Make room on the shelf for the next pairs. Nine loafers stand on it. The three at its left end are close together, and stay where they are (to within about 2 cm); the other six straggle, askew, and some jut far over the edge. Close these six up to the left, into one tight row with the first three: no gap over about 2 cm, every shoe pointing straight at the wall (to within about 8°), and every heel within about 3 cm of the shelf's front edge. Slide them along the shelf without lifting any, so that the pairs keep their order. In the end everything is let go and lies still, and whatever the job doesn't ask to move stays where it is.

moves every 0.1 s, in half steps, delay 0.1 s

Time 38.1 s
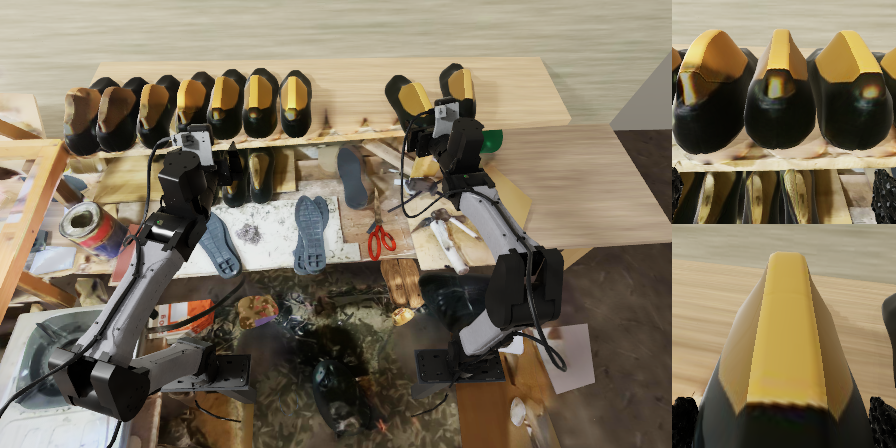C559 R552659422476519595597499524085 L432647388493519598600502506094

R437510503499496506474
R399514508497500505474
R368520511493502504490
R353522511491506504490
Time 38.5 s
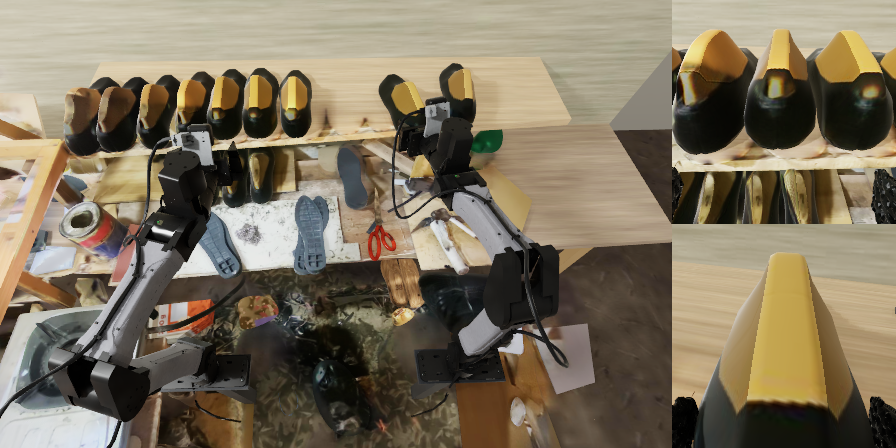C559 R544659423477519596597499524085 L432647388493519598600502506094

R357526510489512503490
R371528512489518501490
R381528514491522502490
R385528515492524500490
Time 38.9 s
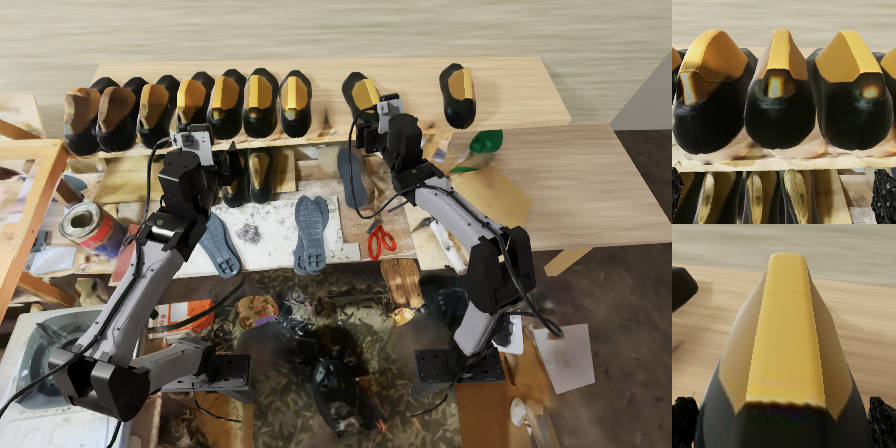C559 R519658425478519596597499523084 L432647388493519598600502506094

R384528513492524500490
R392530511492522500490
R402530507492520500490
R431530504492518500490
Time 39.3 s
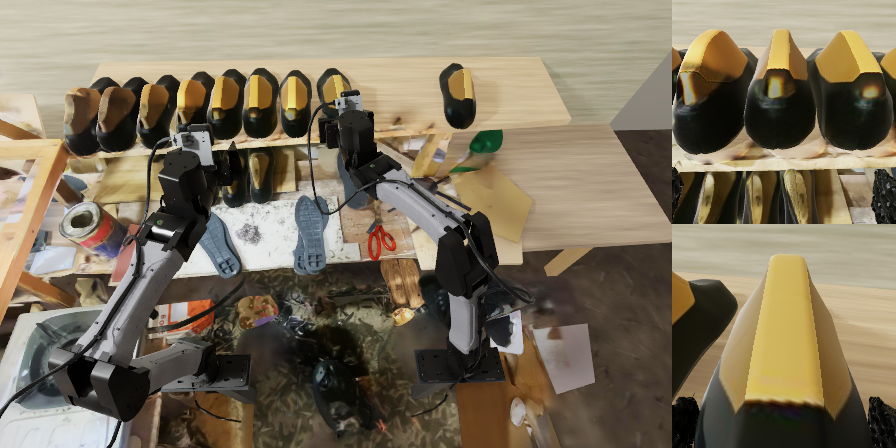C559 R499658428485519597599499515084 L432647388493519598600502506094

R454532501492516498490
R486524505494512499490
R513514514498510500490
R514514512498508500490
